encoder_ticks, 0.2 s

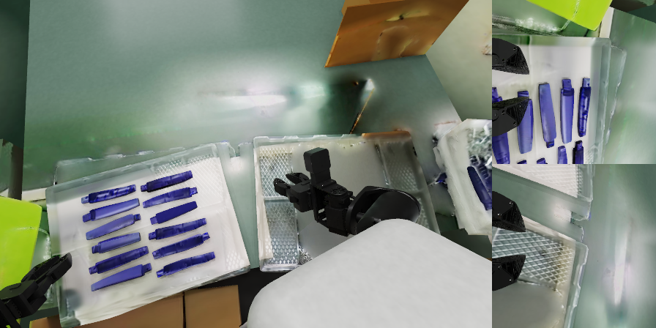R joints 9 0 8 -142 -32 88 -23, 383 -80 100, 60 24 -76, 21 -97 -14, 31. L joints 43 34 55 -118 41 61 -33, 277 541 103, 63 -14 -77, 2 -98 20, 30. Camera 162 71 859, 35 -7 -93, -19 -98 0
2149,2046,2144,434,1685,3047,1785,31,2532,2431,2670,706,2514,2741,1672,30

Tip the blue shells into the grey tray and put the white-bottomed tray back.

2065,2045,2228,635,1286,2943,1366,30,2490,2492,2636,832,2506,2737,1652,30
